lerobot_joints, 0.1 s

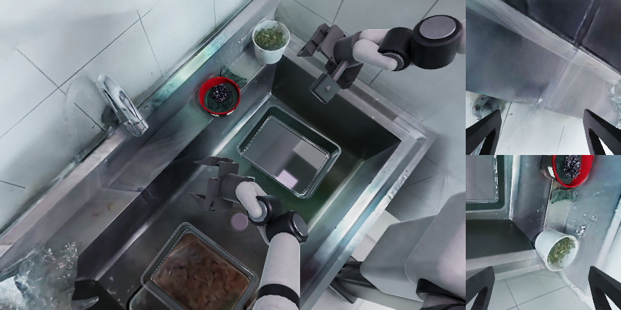R joints -124 56 -109 -114 32 25 -33, 423 -154 471, 51 7 -85, 84 17 52, 79. L joints -88 50 -113 -118 -59 53 -52, 470 194 362, 81 30 -50, -50 81 -32, 70. Camera 291 272 1086, 20 -23 -95, -75 -66 0
{"right_j1.pos": -123.9, "right_j2.pos": 55.7, "right_j3.pos": -109.0, "right_j4.pos": -113.7, "right_j5.pos": 31.8, "right_j6.pos": 25.2, "right_j7.pos": -33.4, "right_grip.pos": 88, "left_j1.pos": -88.5, "left_j2.pos": 50.0, "left_j3.pos": -113.2, "left_j4.pos": -118.4, "left_j5.pos": -58.6, "left_j6.pos": 53.1, "left_j7.pos": -51.5, "left_grip.pos": 78}

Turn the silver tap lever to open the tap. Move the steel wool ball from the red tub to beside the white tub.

{"right_j1.pos": -120.0, "right_j2.pos": 48.0, "right_j3.pos": -107.8, "right_j4.pos": -107.1, "right_j5.pos": 25.5, "right_j6.pos": 20.6, "right_j7.pos": -37.5, "right_grip.pos": 86, "left_j1.pos": -89.5, "left_j2.pos": 47.5, "left_j3.pos": -115.4, "left_j4.pos": -113.1, "left_j5.pos": -64.3, "left_j6.pos": 52.7, "left_j7.pos": -48.7, "left_grip.pos": 78}
